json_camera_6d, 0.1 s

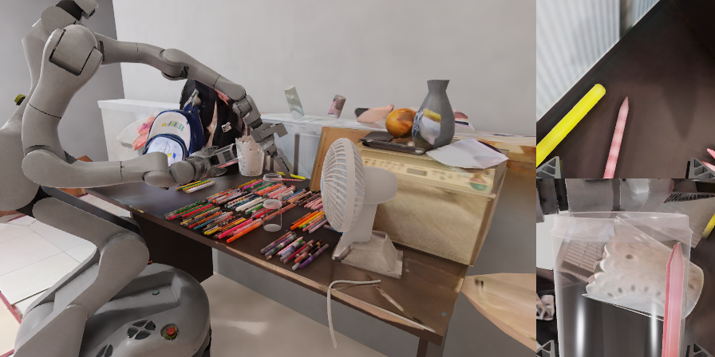R -190 -75 1315, 28 -20 94, 35 93 9, 83. L 84 -28 1479, 53 81 26, 1 30 -95, 79. Camera 469, 0 -95 -31
{"right": {"position": [-0.190, -0.075, 1.315], "rotation": [0.894, -0.306, -0.328, 0.353, 0.931, 0.094], "gripper": 0.083}, "left": {"position": [0.084, -0.028, 1.479], "rotation": [0.850, -0.505, -0.152, 0.010, 0.304, -0.953], "gripper": 0.079}}

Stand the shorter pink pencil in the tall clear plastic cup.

{"right": {"position": [-0.190, -0.075, 1.315], "rotation": [0.894, -0.307, -0.328, 0.353, 0.931, 0.093], "gripper": 0.077}, "left": {"position": [0.094, -0.027, 1.481], "rotation": [0.821, -0.548, -0.159, 0.017, 0.303, -0.953], "gripper": 0.034}}
